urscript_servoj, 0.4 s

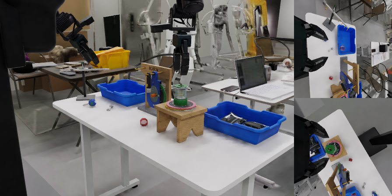R joints -103 -46 127 -85 2 -22 57, 465 -254 273, -1 1 -100, 51 86 1, 86. L joints 13 34 8 -136 88 73 58, 361 247 267, 55 -5 -84, -7 -100 1, 75. Camera -436 -1059 540, 64 71 -30, 75 -67 -1
servoj([-1.7963, -0.7946, 2.2140, -1.4773, 0.0381, -0.3864, 1.0014]) # right
rq_move(43) # right
servoj([0.2261, 0.5868, 0.1431, -2.3707, 1.5334, 1.2743, 1.0059]) # left
rq_move(72) # left

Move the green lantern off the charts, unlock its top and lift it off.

servoj([-1.7656, -0.7165, 2.1968, -1.3257, 0.2342, -0.7000, 0.8881]) # right
rq_move(44) # right
rq_move(73) # left
